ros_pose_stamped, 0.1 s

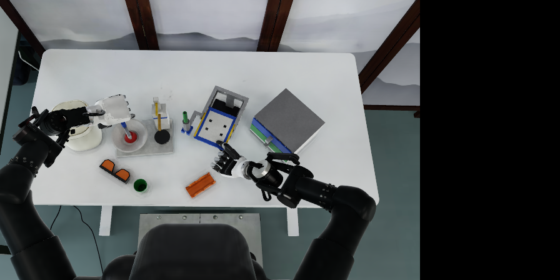R 462 -75 103, 93 38 -3, -3 1 -100, 5, tips -54 131 174, -62 164 192, -61 125 142, -81 131 131, -100 135 121. L 516 237 145, 0 -1 -100, 40 -92 0, 61, tips 43 98 194, 50 184 206, 49 121 147, 71 121 140, 92 120 134. Camera 59 -41 1165, 36 -1 -93, 0 -100 1
right_pose: {position: {x: 0.4619, y: -0.0747, z: 0.1027}, orientation: {x: -0.590, y: 0.406, z: -0.383, w: 0.583}}
right_gripper: {position: 0.0054}
right_thumb: {thumb_x: -0.0543, thumb_y: 0.1311, thumb_z: 0.1736}
right_index: {index_x: -0.0624, index_y: 0.1642, index_z: 0.1920}
right_middle: {middle_x: -0.0606, middle_y: 0.1253, middle_z: 0.1417}
right_ring: {ring_x: -0.0806, ring_y: 0.1307, ring_z: 0.1313}
right_little: {little_x: -0.1004, little_y: 0.1353, little_z: 0.1214}
left_pose: {position: {x: 0.5158, y: 0.2367, z: 0.1452}, orientation: {x: 0.979, y: 0.205, z: -0.003, w: 0.002}}
left_gripper: {position: 0.0612}
left_thumb: {thumb_x: 0.0434, thumb_y: 0.0978, thumb_z: 0.1943}
left_index: {index_x: 0.0496, index_y: 0.1837, index_z: 0.2062}
left_middle: {middle_x: 0.0486, middle_y: 0.1205, middle_z: 0.1469}
left_ring: {ring_x: 0.0706, ring_y: 0.1210, ring_z: 0.1398}
left_little: {little_x: 0.0921, little_y: 0.1203, little_z: 0.1341}

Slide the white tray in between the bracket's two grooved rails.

right_pose: {position: {x: 0.4702, y: -0.0774, z: 0.1035}, orientation: {x: -0.590, y: 0.406, z: -0.384, w: 0.584}}
right_gripper: {position: 0.0000}
right_thumb: {thumb_x: -0.0544, thumb_y: 0.1310, thumb_z: 0.1737}
right_index: {index_x: -0.0624, index_y: 0.1643, index_z: 0.1921}
left_pose: {position: {x: 0.5158, y: 0.2366, z: 0.1452}, orientation: {x: 0.979, y: 0.205, z: -0.003, w: 0.003}}
left_gripper: {position: 0.0662}
left_thumb: {thumb_x: 0.0434, thumb_y: 0.0982, thumb_z: 0.1943}
left_index: {index_x: 0.0497, index_y: 0.1831, index_z: 0.2063}
